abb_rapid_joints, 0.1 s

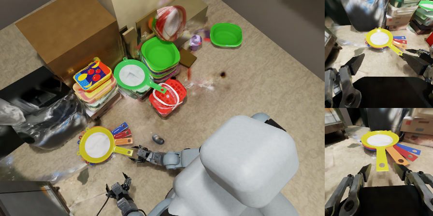R joints -68 90 -19 69 0 -4 15, 372 193 88, 72 49 -49, 58 -82 2, 65. L joints 102 -8 7 -117 -57 -30 -36, 297 341 228, 81 -7 -58, -8 -100 0, 101. Camera 107 162 1449, 25 -22 -94, -66 -75 0
T_ROB_R: MoveAbsJ [-68.3,90.1,-19.1,69.4,0.5,-3.8,14.7], vmax, fine, tool0;
T_ROB_R: g_MoveTo 64.8;
T_ROB_L: MoveAbsJ [102.2,-8.0,6.8,-117.3,-56.9,-29.9,-36.3], vmax, fine, tool0;
T_ROB_L: g_MoveTo 100.9;

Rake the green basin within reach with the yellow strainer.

T_ROB_R: MoveAbsJ [-61.6,91.6,-22.9,60.6,7.4,-0.8,15.2], vmax, fine, tool0;
T_ROB_R: g_MoveTo 53.9;
T_ROB_L: g_MoveTo 101.4;
